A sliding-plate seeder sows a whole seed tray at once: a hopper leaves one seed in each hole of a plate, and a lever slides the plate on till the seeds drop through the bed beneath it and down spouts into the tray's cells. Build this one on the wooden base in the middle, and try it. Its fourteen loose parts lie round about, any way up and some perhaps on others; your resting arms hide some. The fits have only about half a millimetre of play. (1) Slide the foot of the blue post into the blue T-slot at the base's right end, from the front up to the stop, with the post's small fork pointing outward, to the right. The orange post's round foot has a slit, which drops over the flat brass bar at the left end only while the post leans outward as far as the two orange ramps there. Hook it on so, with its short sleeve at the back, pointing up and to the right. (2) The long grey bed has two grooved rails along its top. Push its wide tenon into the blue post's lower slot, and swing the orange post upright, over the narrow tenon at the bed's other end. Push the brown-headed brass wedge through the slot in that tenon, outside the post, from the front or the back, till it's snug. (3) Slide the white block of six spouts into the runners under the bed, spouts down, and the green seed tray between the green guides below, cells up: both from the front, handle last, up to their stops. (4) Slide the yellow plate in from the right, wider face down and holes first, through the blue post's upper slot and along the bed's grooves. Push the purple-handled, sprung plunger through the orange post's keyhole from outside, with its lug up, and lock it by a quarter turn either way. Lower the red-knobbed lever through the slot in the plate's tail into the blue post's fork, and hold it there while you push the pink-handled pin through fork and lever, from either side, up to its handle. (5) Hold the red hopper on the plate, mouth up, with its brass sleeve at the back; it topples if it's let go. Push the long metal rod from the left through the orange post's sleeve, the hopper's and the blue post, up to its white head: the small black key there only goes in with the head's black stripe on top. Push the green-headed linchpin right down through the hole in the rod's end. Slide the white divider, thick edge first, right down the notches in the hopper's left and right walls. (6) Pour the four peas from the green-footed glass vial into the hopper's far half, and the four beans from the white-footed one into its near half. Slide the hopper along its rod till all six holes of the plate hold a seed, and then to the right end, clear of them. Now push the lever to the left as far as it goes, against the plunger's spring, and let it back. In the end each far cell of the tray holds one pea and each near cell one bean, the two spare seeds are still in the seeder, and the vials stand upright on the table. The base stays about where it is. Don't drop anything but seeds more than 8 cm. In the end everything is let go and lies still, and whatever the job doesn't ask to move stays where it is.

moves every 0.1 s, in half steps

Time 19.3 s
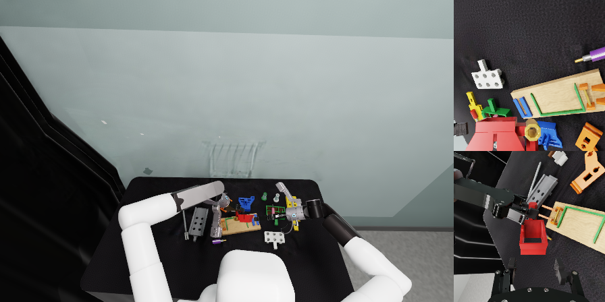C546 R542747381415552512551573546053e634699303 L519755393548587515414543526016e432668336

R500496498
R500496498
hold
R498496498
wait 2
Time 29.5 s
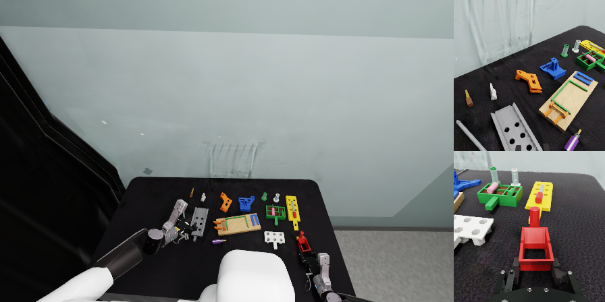C546 R607792363489531594599500512042e642703274 L464756380546562564581500442030e388687278

R500512500
R500510498
R500510496
R502512496
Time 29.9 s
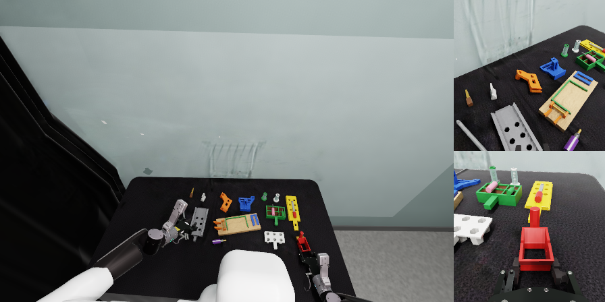C546 R607794363489530595599500512042e642704274 L464756380546562564581500442030e388687277

R500510496
R500506496
R500504496
R500504496
R500504496
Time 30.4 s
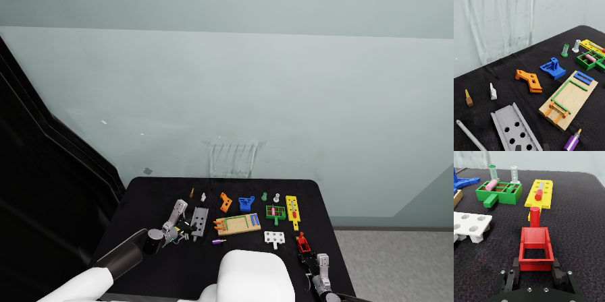C546 R607795363489531595599500512042e642705275 L464756379546562564581500442030e388687277

hold
hold
R500500500500500500514
R500500500500500500510
R500500500500500500508
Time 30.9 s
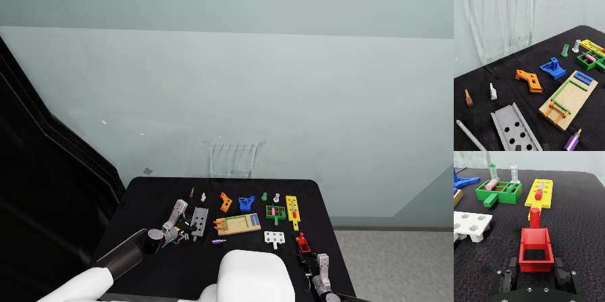C546 R607795363489531594599500512051e642705274 L464756379546562564581500442030e388687277

hold
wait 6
R502492478
R504484455
R488452463496502500500
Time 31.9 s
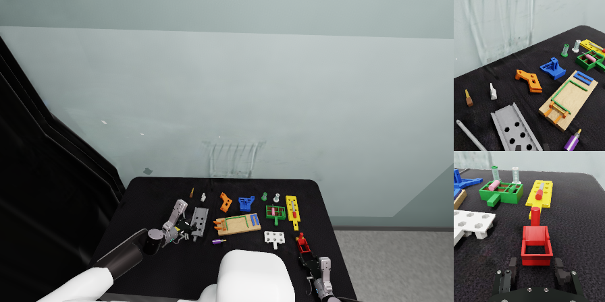C546 R607793359489530595599500512051e642703273 L464756379546562564581500442030e388687277

R468424485494504501500
R452400523494504501500
R448400545494504501500
R438404562496504502493
